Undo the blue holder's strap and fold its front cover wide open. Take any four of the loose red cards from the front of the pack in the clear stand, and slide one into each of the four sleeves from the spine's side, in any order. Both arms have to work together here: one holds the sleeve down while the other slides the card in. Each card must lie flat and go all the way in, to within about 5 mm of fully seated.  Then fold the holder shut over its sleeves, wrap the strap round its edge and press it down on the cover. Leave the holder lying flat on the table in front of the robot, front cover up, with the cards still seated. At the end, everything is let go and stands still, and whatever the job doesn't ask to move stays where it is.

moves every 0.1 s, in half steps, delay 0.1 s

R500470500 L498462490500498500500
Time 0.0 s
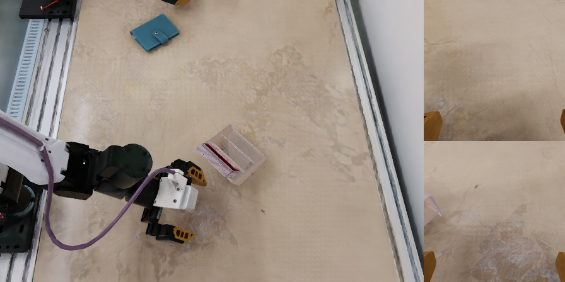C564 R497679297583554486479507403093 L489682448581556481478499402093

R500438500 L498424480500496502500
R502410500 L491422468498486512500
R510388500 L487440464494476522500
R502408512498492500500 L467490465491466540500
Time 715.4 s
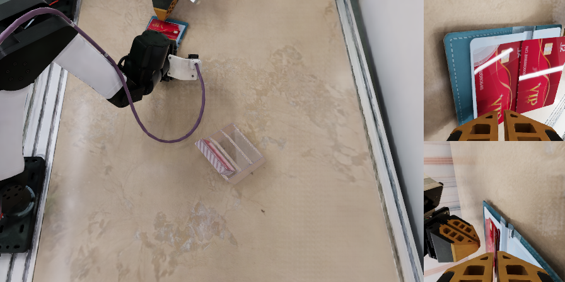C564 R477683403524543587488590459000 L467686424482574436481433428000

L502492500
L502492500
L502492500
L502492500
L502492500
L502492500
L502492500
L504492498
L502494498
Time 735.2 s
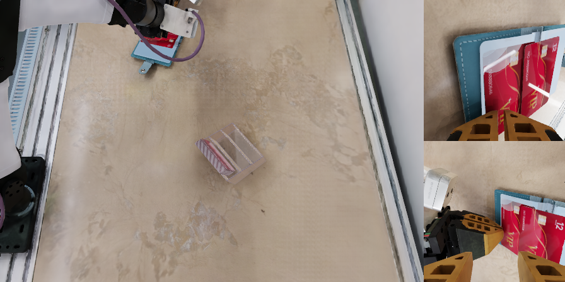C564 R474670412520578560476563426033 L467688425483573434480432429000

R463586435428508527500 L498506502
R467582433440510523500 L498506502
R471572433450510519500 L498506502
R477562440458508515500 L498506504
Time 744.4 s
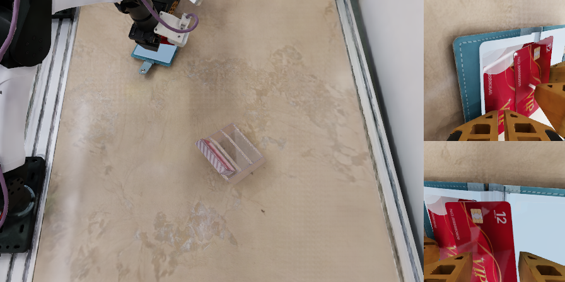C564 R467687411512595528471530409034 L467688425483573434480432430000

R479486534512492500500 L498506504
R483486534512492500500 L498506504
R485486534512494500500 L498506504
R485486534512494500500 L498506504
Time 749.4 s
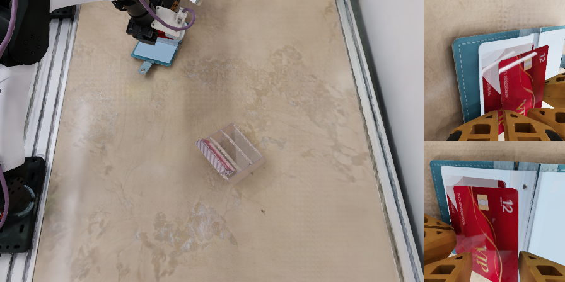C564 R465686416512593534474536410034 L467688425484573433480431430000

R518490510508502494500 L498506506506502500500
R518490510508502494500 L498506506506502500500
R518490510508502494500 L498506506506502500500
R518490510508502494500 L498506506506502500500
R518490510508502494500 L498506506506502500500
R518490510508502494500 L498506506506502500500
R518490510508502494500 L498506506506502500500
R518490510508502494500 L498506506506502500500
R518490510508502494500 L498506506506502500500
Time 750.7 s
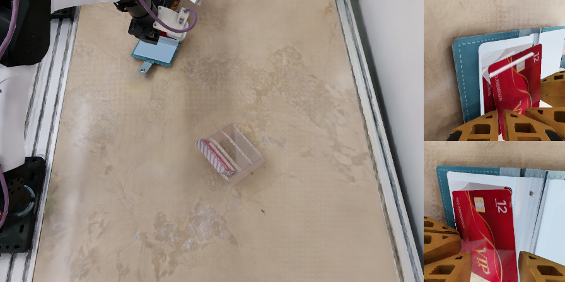C564 R466687417513592536474538411034 L468688425484573433480431430000

R504490498500500498500 L496506506506502500500
R498490490496500502500 L496506506506502500500
R492490488494500502500 L498506506506502500500
R486490488492498504500 L496506504506502500500
R480490490490498504500 L496506504506502500500
R474490492490496504500 L498506506506502500500
R470490491490494504500 L498506506506502500500
R470490489488496504500 L498506506506502500500
R466490491488494506500 L498506506506502500500
R460490493488492506500 L498506506506502500500
R456490495488492506500 L498506506506502500500
R458492495488492504500 L498506506506502500500
R460492495488492504500 L498506506506502500500
R464492493490494506500 L498506506506502500500
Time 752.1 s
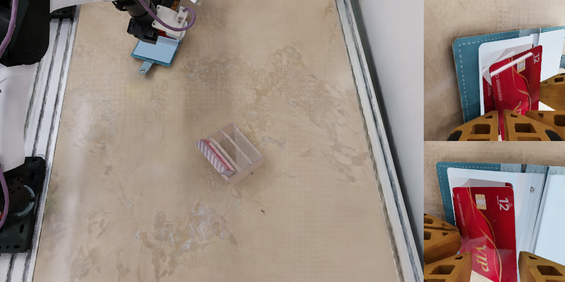C564 R465686417513593535475538411034 L468688425484573433480431430000

R468494489490494506500 L498506506506502500500
R470494489490496506500 L498506506506502500500
R470494489488496506500 L496506506506502500500
R470494487488496506500 L496506506506502500500
R470494487488496506500 L496506506506502500500
R470494489490494506500 L496506506506502500500
R470494489490494506500 L496506506506502500500
R470494487488496506500 L496506504506502500500
R470494487488496506500 L496506504506502500500
R470494489490496506500 L496506506506502500500
R470494487490496506500 L498506506506502500500
R470494487488496506500 L498506506506502500500
R470494489488494506500 L496506506506502500500
R470494487488496506500 L498506506506502500500
R470494489490496506500 L496506506506502500500
R470494489490496506500 L496506506506502500500
R470494487490496506500 L498506506506502500500
R470494489490496506500 L496506506506502500500
R470494487488496506500 L496506506506502500500
R470494487490496506500 L496506506506502500500
R470494489490496506500 L496506506506502500500
R470494487490496504500 L496506506506502500500
R474496484488496506500 L496506504506502500500
R480496480488498506500 L496506504506502500500
R482496478488498506500 L496506506506502500500
R482496478488498506500 L498506506506502500500
R482496476486498506500 L498506506506502500500
R482496474486500508500 L496506506506502500500
R480496476486500508500 L496506506506502500500
R480496476486498508500 L498506506506502500500
R480496476486498508500 L496506506506502500500
R480496476486498508500 L496506506506502500500
R480496476486498508500 L496506506506502500500
R480496476486498508500 L496506506506502500500
R480496476486498508500 L496506506506502500500
R478496476486498508500 L496506506506502500500
R478496476486498508500 L496506506506502500500
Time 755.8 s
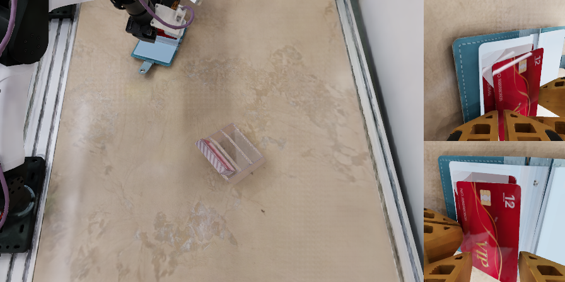C564 R465686418513593535475537410034 L468688425484573433480431430000

R482498476488500506500 L496506506506502500500
R482500476488500506500 L496506504506502500500
R482500476488500506500 L496506504506502500500
R482500476488498506500 L496506506506502500500
R482500476488498506500 L498506506506502500500
R482500476488498506500 L498506506506502500500
R482500476488500506500 L498506506506502500500
R482500476488500506500 L496506506506502500500
R482500478488500506500 L498506506506502500500
R482500478488498506500 L496506506506502500500
R482500478488498506500 L496506506506502500500
R482500478488498506500 L498506506506502500500
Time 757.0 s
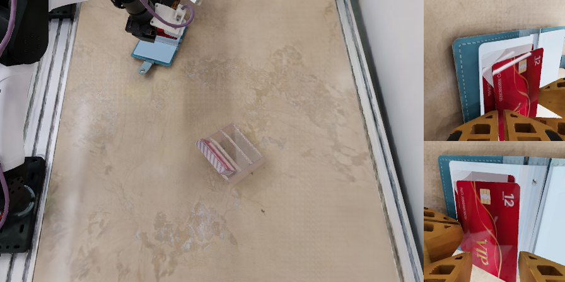C564 R465686418512593535475537410034 L468688425484573433480431430000

R482502478488500506500 L496506506506502500500
R482500478488500506500 L496506506506502500500
R482502478488500506500 L496506506506502500500
R482502478488498506500 L496506506506502500500
R480504474486498508500 L496506504506502500500
R477506468484498510500 L496506504506502500500
R473506467482498510500 L496506506506502500500
R467508469482496510500 L498506506506502500500
R463510471482496510500 L498506506506502500500
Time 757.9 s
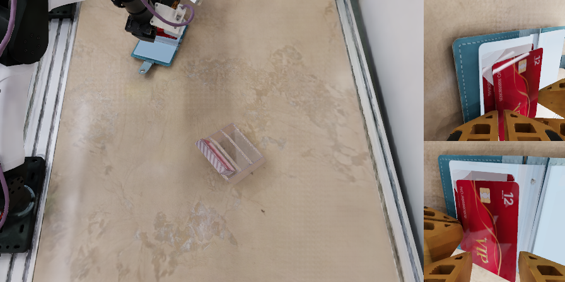C564 R465685417512593534475536410034 L468688425484573433480431430000

R456512473482494508500 L496506506506502500500
R452510475482494508500 L498506506506502500500
R456512475482494508500 L496506506506502500500
R458510475484494508500 L496506506506502500500
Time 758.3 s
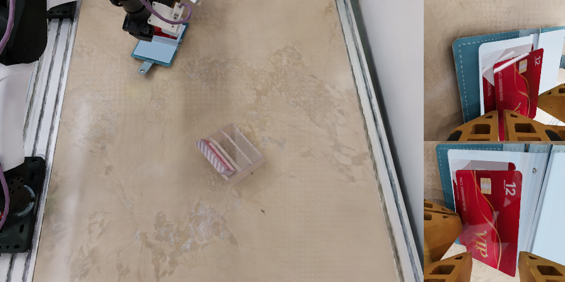C564 R462685418511594533476535409034 L468688425484573433480431430000

R462510475484494508500 L498506506506502500500
R464510475484496508500 L496506506506502500500
R466510473484496508500 L496506506506502500500
R468508473486496508500 L496506506506502500500
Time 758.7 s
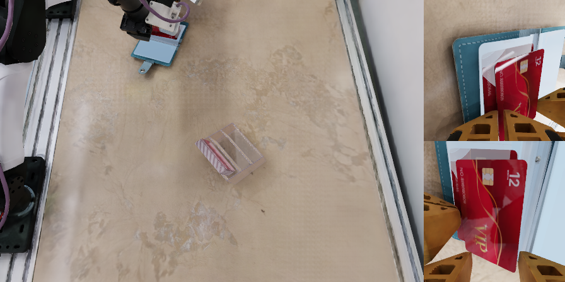C564 R461685418510594533477535409034 L468688425484573433480431430000

R470508473486496508500 L496506506506502500500
R472510473486496508500 L496506506506502500500
R473508471484498508500 L496506506508502500500
R473508471484498508500 L496506504506502500500
R473510471484498508500 L496506506506502500500
R472508473486498506500 L498506506506502500500
R472508473486496506500 L498506506506502500500
R473510471484496508500 L496506506508502500500
R472508473486496508500 L498506506506502500500
R472508473486498508500 L498506506506502500500
R473508471484498508500 L498506506506502500500
R473508471484498506500 L498506506508502500500
R473510471484496506500 L496506506508502500500
R473508471486496508500 L496506506506502500500
R472508473486496508500 L498506506506502500500
R472508473486498508500 L498506506506502500500
R473510471484498508500 L498506506506502500500
R473508471484498508500 L498506506506502500500
R473508471484498506500 L498506506506502500500
R473510471484496506500 L498506506506502500500
R472508473486496508500 L498506506506502500500
R470508473486496508500 L498506506508502500500
R482506480490498506500 L498506506506502500500
R490502484492500502500 L498506506506502500500
R496500490496500502500 L498506506506502500500
R500500492498500500500 L496506506506502500500
R504498494500502500500 L498506506508502500500
R506498498502502498500 L498506506508502500500
R506498500 L498506506506502500500
R510498504504502496500 L498506506506502500500
R516496508508502496500 L498506506506502500500
R514498508508502496500 L496506506508502500500
R514498508508502496500 L498506506506502500500
R512498508506502496500 L498506506506502500500
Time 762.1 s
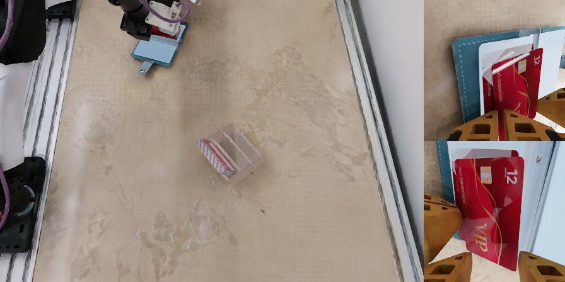C564 R461685418511594533477535409034 L468688425484573433480431430000

R510498508506502496500 L498506506506502500500
R508498508506500496500 L498506506508502500500
R508498508506500496500 L498506506506502500500
R508498508506500496500 L498506506506502500500
R508498508506502496500 L498506506508502500500
R508498508506500496500 L498506506508502500500
R508496508506500496500 L498506506506502500500
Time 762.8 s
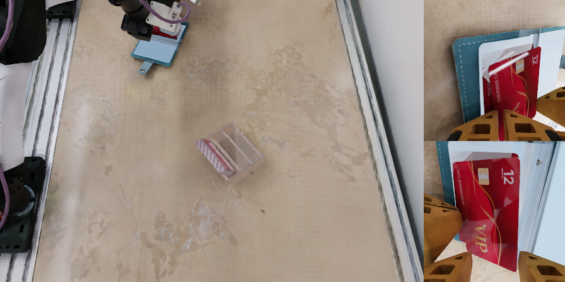C564 R462685418511594534477535409034 L468688425484573433480431430000

R506496508506500496500 L496506506506502500500
R506496508506500496500 L498506506506502500500
R506496508506500498500 L498506506508502500500
R504496508 L496506506506502500500
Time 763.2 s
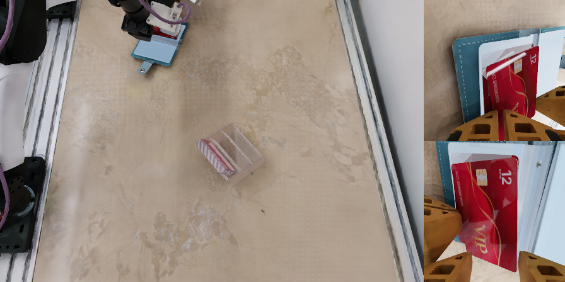C564 R462685418511593534477536409034 L468688425484573433480431430000

R504496508 L498506506506502500500
R506496506 L498506506508502500500
R504496506 L498506506506502500500
R504496506 L498506506506502500500
R504496506 L498506506508502500500
R504496508 L498506506506502500500
R504496506 L498506506506502500500
R504496506 L498506506508502500500
R504496506 L496506506508502500500
R504494506 L498506506506502500500
R504494506 L498506506506502500500
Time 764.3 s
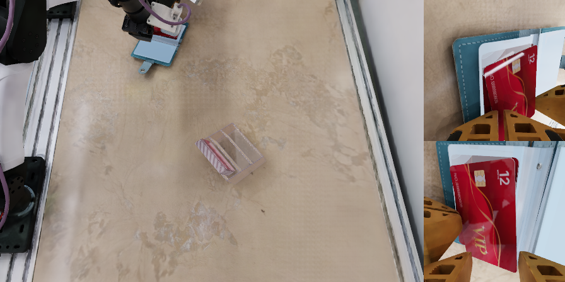C564 R462686418511593534477536410034 L468688425484573433480431430000

R504494506 L498506506508502500500
R504494506 L498506506506502500500
R508494504504502496500 L498506506506502500500
R512492502 L498506506506502500500
R516492500502504494500 L496506506508502500500
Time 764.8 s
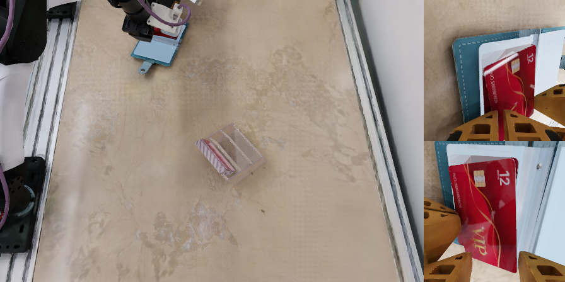C564 R462686418511593535477536410034 L468688425484573433480431430000

R518490500502504494500 L496506506508502500500
R522490498502504494500 L496506506506502502500
R526490498502506492500 L496506506506502502500
R524490498502506492500 L496506506508502500500
R524490498502506492500 L496506506508502500500
R524490498502506492500 L496506506506502502500
R524488498502506492500 L496506506506502502500
R524488498502506492500 L496506506506502500500
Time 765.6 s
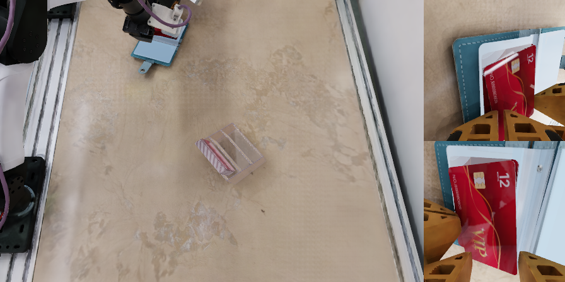C564 R463686418511593535477537410034 L468688425484573433480431430000

R522490498500504494500 L496506506508502500500
R520490498500504494500 L496506506508502502500
R520490498500504494500 L496506506506502502500
R518490498500504494500 L496506506508502500500
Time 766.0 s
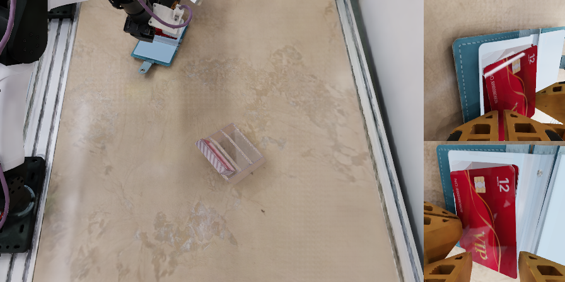C564 R463686418512593535476537410034 L468688425484573433480431430000

R516490498500504494500 L496506506508502500500
R516490498500504494500 L496506506506502502500
R516490498500504494500 L496506506506502500500
R516490498500504494500 L496506506508502500500
R516490498500504494500 L496506506508502502500
R516490498500504494500 L496506506508502500500
R516490498500504494500 L496506506506502500500
R514490498500504494500 L496506506508502502500
R512492498 L496506506508502500500
R508492500 L496506506508502502500
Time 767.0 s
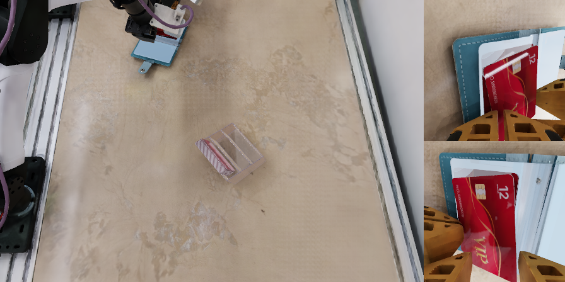C564 R465686418513593535476538411034 L468688425484572433480431430000

R504492500 L496506506508502500500
R502492500 L496506506508502500500
R502492500 L496506506508502502500
R502492500 L496506506508502500500
R502492500 L496506506508502500500
R502494500 L496506506508502500500
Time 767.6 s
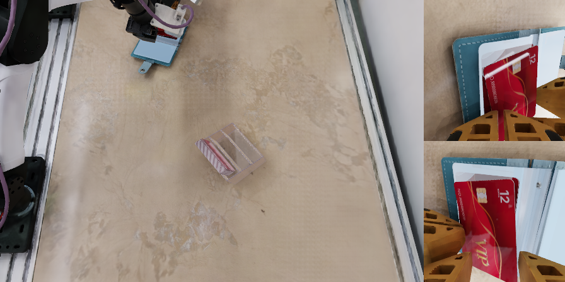C564 R465686418514592535476538411034 L468688425484572433480431430000

R500492500 L498492508508502500500
R500494500 L498476512508504500500
R500492500 L500470516508504500500
R500494500 L500466520510504500500
R496494498 L498474526508504502500
R486498494496498504500 L497482530506502504500
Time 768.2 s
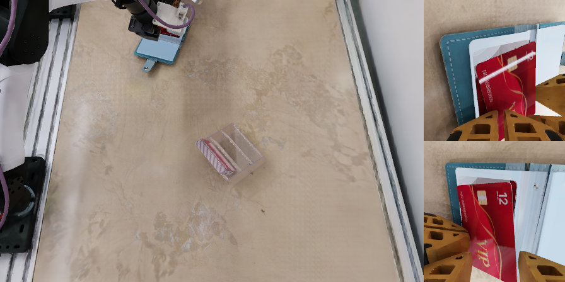C564 R468685419518591538476541412034 L468688426484574434479432429000

R480502488492496508500 L497484528504502504500
R474506484490496510500 L500492520
R470508479488496512500 L500496512
R468512475486496512500 L500502510504502502500
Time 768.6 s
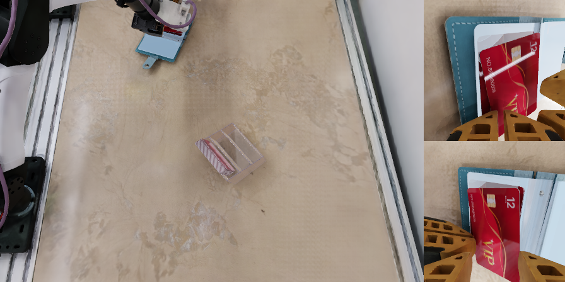C564 R470683421521589541477545414034 L468688428483574435479433429000

R464516473484496514500 L500506510
R465516471484496514500 L500504510
R465518471484496514500 L500504510
R463518471484496514500 L500500508
R463518471484496514500 L502494504502500502500
R463518469484496514500 L502494504
R463520469482496514500 L502494504
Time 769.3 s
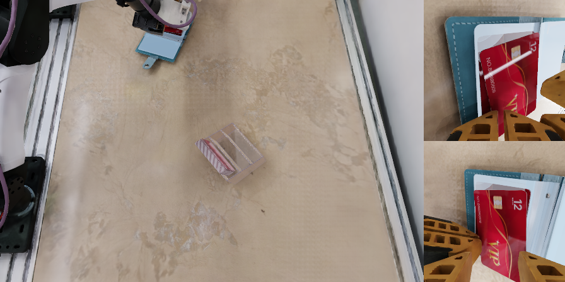C564 R470683422521588542477546414034 L468688428483574435479433429000

R463520469482496514500 L502494504
R461520469482496514500 L502494504
R461520469482496516500 L502494504
R461520469482496516500 L502494504
R461520469482494516500 L502494504
R461520469482494516500 L502494504
R461522469482496516500 L502494504
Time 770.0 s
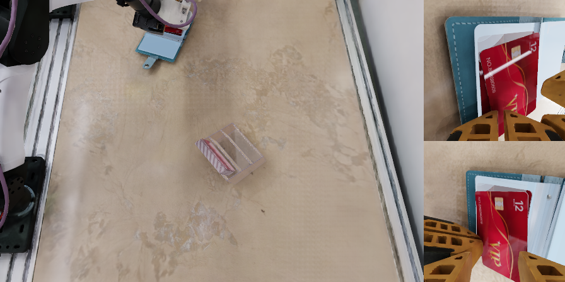C564 R471682422522588542477547415034 L468688428483574435479433429000

R461522467482496516500 L502496504
R461522467482496516500 L500496504
R461522467482494516500 L500496502
R461522467482494516500 L498496502
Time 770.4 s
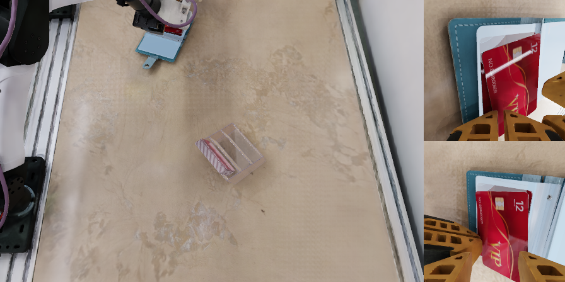C564 R471682422522588542477547415034 L468688429483574435479433429000

R459522467482496516500 L498496502
R459522467482496516500 L498496502
R459522467482496516500 L498496502
R459522467482494516500 L498496502
R459522467482494516500 L498496502
R459522467482496516500 L498496502
R461522467482496516500 L498496502
R459522467482496516500 L500496502
R459522467482494516500 L500496500
R459522467482494516500 L500496500
R459522467482494516500 L502496498
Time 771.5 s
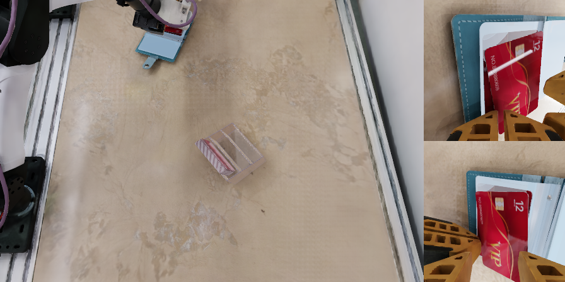C564 R471682422522588542477547415034 L468688429482575436480433428000

R459522467482496516500 L502496498
R461518471474500526500 L504484506
R464512473467504533500 L504474514502502498500
R464516475461506539507 L506484522
R453552459453506543507 L504496522500502500500
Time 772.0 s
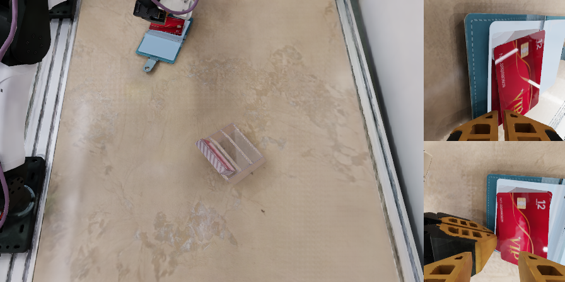C564 R473674426523587544476549416036 L468687431482575437480434427000

R439592437447504547500 L502502514
R429604427447502543500 L500510504
R427594429453500537500 L498514498
R431580439459500531500 L500518496496502498500
